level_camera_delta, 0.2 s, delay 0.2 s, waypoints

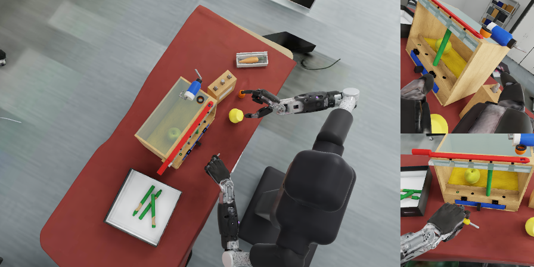R 187 1203 416, -98 17 -8, -16 -46 87, 84, tips 20 -14 139, 25 93 144, 4 36 87, -12 31 84, -31 30 83. L 57 1331 197, -20 76 62, -24 -65 72, 15, tips 14 23 140, 12 63 144, 15 37 84, 30 31 80, 47 27 75. Camera 1409, 0 97 23, 100 0 0

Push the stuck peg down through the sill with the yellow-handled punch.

R500500500500500500504t500501500i500499500 L475480500502523558485t500500500
